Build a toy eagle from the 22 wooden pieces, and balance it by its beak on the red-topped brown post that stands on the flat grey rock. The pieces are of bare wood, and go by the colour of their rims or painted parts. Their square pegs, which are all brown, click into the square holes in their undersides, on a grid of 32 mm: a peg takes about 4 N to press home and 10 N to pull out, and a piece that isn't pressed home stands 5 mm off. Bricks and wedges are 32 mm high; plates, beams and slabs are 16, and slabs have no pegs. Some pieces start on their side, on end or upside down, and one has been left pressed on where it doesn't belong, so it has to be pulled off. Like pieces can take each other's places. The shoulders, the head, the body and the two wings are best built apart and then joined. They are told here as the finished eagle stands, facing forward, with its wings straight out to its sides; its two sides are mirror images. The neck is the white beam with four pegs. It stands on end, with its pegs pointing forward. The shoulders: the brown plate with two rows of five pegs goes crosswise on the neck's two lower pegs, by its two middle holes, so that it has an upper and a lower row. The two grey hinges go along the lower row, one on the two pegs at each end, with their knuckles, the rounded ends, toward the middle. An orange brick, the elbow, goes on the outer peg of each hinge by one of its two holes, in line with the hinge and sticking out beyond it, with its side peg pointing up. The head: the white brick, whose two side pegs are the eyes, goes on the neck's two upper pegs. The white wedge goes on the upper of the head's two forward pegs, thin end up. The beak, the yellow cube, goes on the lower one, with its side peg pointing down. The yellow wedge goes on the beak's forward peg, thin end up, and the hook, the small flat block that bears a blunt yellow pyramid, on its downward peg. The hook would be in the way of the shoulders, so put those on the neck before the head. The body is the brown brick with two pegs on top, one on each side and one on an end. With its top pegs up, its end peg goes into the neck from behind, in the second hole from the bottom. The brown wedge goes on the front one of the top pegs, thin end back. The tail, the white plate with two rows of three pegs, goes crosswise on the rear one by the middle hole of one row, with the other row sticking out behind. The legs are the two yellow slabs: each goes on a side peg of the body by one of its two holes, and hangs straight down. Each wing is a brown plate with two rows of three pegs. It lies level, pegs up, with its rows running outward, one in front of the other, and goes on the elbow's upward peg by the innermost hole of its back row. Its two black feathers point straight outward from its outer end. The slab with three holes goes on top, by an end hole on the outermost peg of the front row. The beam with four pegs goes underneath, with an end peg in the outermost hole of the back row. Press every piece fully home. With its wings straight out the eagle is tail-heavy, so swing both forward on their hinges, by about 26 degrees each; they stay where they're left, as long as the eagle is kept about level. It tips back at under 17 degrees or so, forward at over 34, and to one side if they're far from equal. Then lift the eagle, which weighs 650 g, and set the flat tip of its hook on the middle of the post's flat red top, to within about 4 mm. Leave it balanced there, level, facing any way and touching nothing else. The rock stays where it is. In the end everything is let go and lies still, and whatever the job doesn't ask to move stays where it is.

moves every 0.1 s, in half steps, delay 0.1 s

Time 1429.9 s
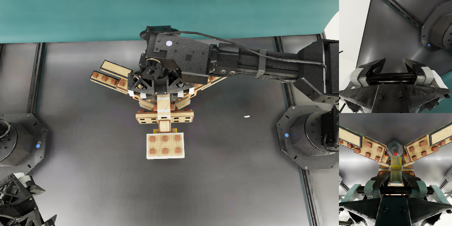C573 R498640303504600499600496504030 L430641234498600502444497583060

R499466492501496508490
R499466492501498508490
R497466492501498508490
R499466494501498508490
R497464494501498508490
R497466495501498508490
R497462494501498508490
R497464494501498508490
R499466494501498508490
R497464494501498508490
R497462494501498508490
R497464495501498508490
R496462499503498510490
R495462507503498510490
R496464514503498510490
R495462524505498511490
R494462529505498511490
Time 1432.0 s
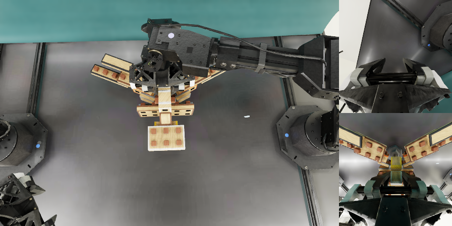C573 R499640309503600501600497505030 L430641234498600502444497583060

R492468513503498510490
R494468511503498510490
R495470509503498508490
R493472507503500508490
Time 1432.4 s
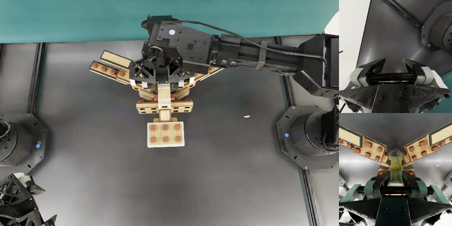C573 R498640311502600502600498505030 L430641234498600502444497583060

R494474503503498508490
R495476503503498508490
R495478503501498508490
R500480502501498506490
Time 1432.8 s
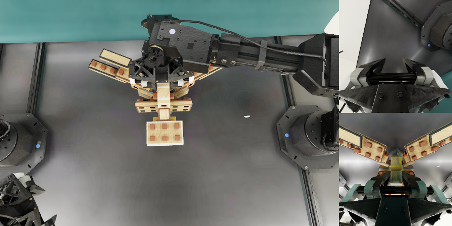C573 R498641312501600502600499505030 L430641234498600502444497583060

R498478502501500506490
R498478500
R498476502501500506490
R498474500501498506490
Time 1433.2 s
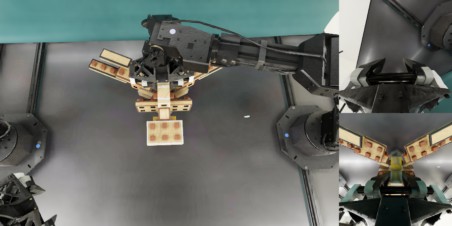C573 R498641312501600502600499505030 L430641234498600502444497583060

R498476498
R500476498
R498476498
R498476500
R498476500
R498478500
R498474498501500506490
R500478500
R497480504
R497480504501500504490
R499482504
R497484504
R497486504
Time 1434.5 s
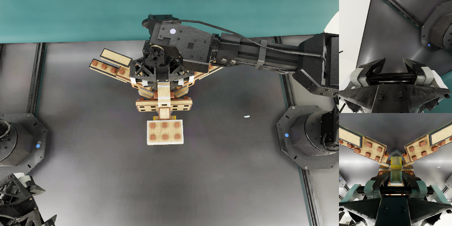C573 R498642313501600502600499505030 L430641234498600502444497583060

R497486504
R498486502
R498486502
R498484502
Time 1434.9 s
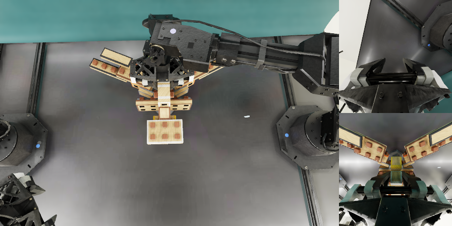C573 R498642313500600503600499505030 L430641234498600502444497583060

R498484500
R498484502
R498486498
R496480499
R498484500
R496482499
R498484502
R498484502
R498480502
R496482499
R496484499
R498484500
R496482499
R496480499
R498484502
R498482500
R498482502
R498484502
R496482499
R496484499502500502490
R495488503
R495490503
R494490501
R494486499
R494490501
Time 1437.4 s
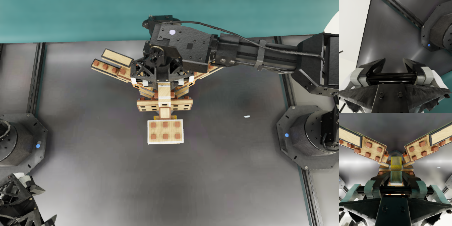C573 R498643313501600503600499505030 L430641234498600502444497583060

R494490499
R496492501
R498492500500500502490
R498494500
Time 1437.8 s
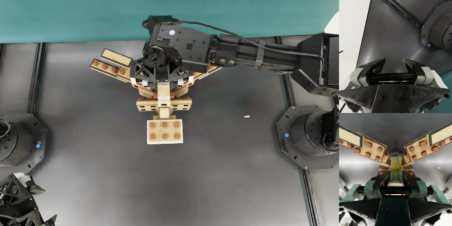C573 R498643313501600503600499505030 L430641234498600502444497583060

R500498500500500500490
R498496498
R500500498
R500502498500500498490
R500508500
R500508498
R500510500
R502514498
R500500500
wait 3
R498498500502500500509
hold
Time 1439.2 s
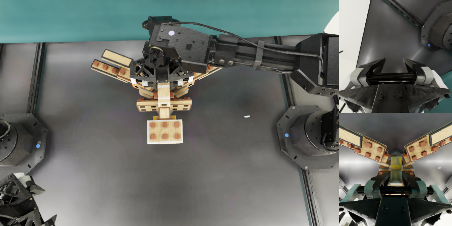C573 R498644313501600503600499505030 L430641235498600502444497583060

hold
hold
hold
R500502500500500500514
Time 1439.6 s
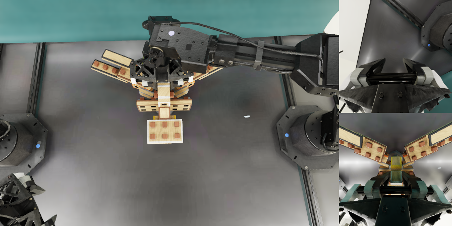C573 R498644314501600503600498504031 L430641235498600502444497583060

hold
R500498500500500502496
R501500496498500500491
hold
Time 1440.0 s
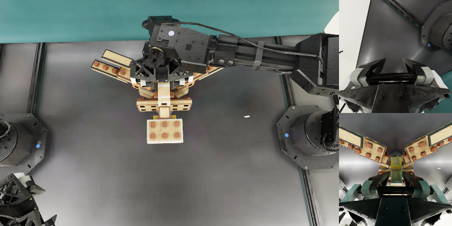C573 R498644314501600504600498504037 L430641235498600502444497583060

hold
hold
R499500494
R500498498500500502520
R500498500500500502520
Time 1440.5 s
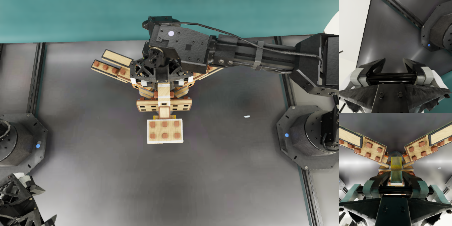C573 R498644314501600503600498504039 L430641234498600502444497583060

R500500500500500500511
hold
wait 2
R500488498
R498476498
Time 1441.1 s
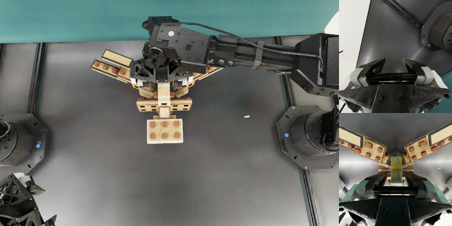C573 R498644314502600503600498504054 L430641234498600502444497583060

R498448498
R496424497
R498408500
R497402495
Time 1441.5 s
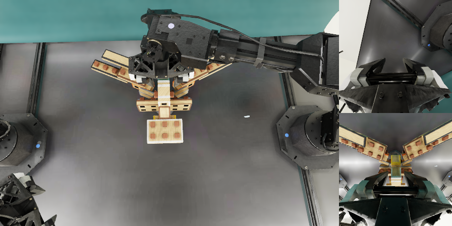C573 R498635314503600503600497504054 L430641234498600502444497583060

R498406498
R498414498
R499438496
R499450496
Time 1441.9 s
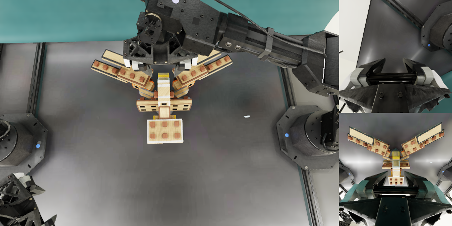C573 R498620314502600503600498503054 L430641234498600502444497583060

R499462496
R498470498
R498480498
R498486498
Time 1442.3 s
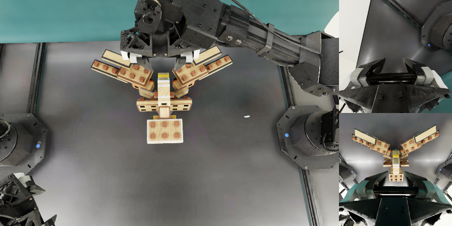C573 R498616314502600503600498503054 L430641234498600502444497583060

R498490498
R496496499
R496498497
R498496500
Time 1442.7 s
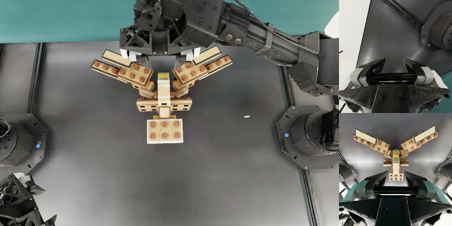C573 R498614314502600503600498503054 L430641234498600502444497583060

hold
R498496500
R498496498
hold
R498496498
R498496498
R498496498
R498496498
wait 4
R500496498
hold
hold
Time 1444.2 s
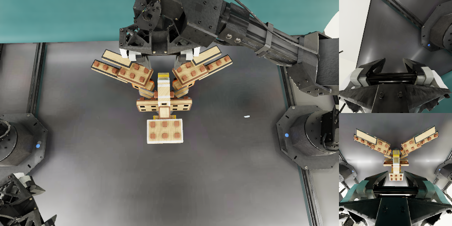C573 R498614314501600503600499504054 L430641234498600502444497583060

hold
hold
hold
hold
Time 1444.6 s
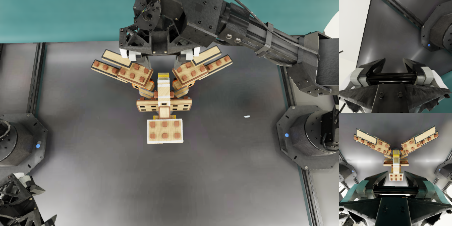C573 R498614314501600503600499504054 L430641234498600502444497583060

hold
hold
hold
hold
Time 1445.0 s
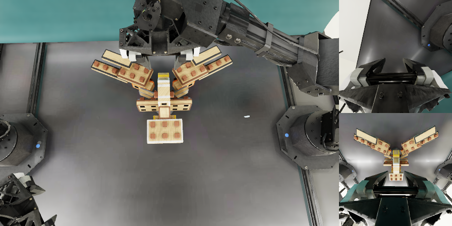C573 R498614313501600503600498504054 L430641234498600502444497583060

hold
hold
hold
hold
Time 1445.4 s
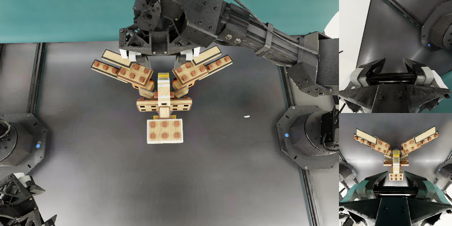C573 R498614313501600503600498504054 L430641234498600502444497583060

done
